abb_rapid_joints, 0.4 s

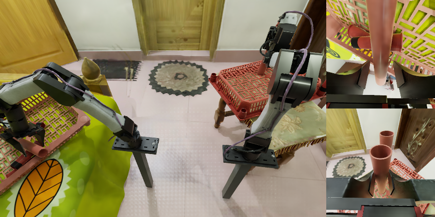R joints -13 86 57 29 0 0, 477 -359 285, 97 -23 -1, -23 -97 -1, 33. L joints 98 121 103 -63 -16 30, -126 649 100, -30 11 -95, 89 -32 -32, 66. Camera -406 2 720, 66 16 -73, 16 -98 -7
T_ROB_R: MoveAbsJ [-13.2,86.0,56.6,29.2,0.0,0.3], vmax, fine, tool0;
T_ROB_R: g_MoveTo 32.6;
T_ROB_L: MoveAbsJ [98.5,121.2,103.1,-62.9,-16.4,29.6], vmax, fine, tool0;
T_ROB_L: g_MoveTo 65.9;

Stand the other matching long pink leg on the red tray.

T_ROB_R: MoveAbsJ [-13.2,85.9,57.1,27.0,0.0,0.0], vmax, fine, tool0;
T_ROB_R: g_MoveTo 0.0;
T_ROB_L: MoveAbsJ [98.4,120.8,102.7,-62.8,-16.5,30.0], vmax, fine, tool0;
T_ROB_L: g_MoveTo 66.9;
